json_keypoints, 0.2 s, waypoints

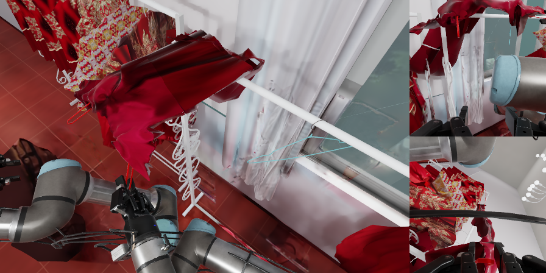R 15 312 1726, 58 82 -3, -38 30 87, 29. L -91 705 1598, 70 -60 -38, -65 -76 0, 54. Camera -127 -2 2360, 48 26 -83, 48 -88 0
{"right": {"points": [-54.6, 213.6, 1729.7, 24.1, 304.2, 1704.7, 5.0, 319.1, 1747.9]}, "left": {"points": [-175.8, 777.5, 1643.2, -115.5, 676.9, 1598.2, -67.4, 733.0, 1598.1]}}

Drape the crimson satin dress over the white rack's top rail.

{"right": {"points": [-53.9, 208.4, 1704.5, 20.5, 302.6, 1694.4, 11.9, 309.0, 1711.7]}, "left": {"points": [-175.8, 777.5, 1643.1, -115.6, 676.7, 1598.4, -67.2, 733.1, 1598.2]}}
